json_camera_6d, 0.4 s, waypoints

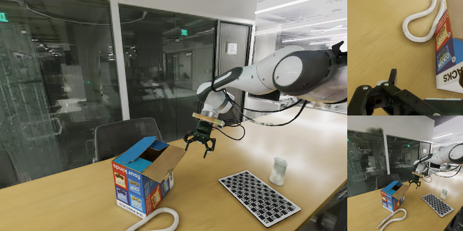R 98 185 790, -39 87 -31, -90 -28 34, 88. Camera 608, -3 -95 -30
{"arm": {"position": [0.098, 0.185, 0.790], "rotation": [-0.207, -0.407, -0.890, -0.899, -0.280, 0.337], "gripper": 0.088}}

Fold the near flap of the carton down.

{"arm": {"position": [0.068, 0.205, 0.759], "rotation": [-0.205, -0.540, -0.816, -0.894, -0.235, 0.381], "gripper": 0.088}}
